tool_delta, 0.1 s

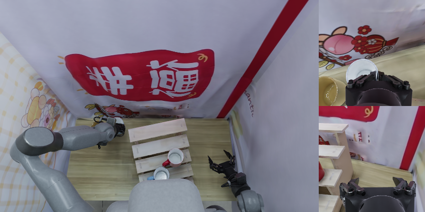R 288 1182 256, -26 57 78, 95 -1 33, 89. L -227 1292 454, 15 86 48, 96 0 -30, 7. Camera 1397, -1 91 41, 100 1 0

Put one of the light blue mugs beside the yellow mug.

L495502510500500499493
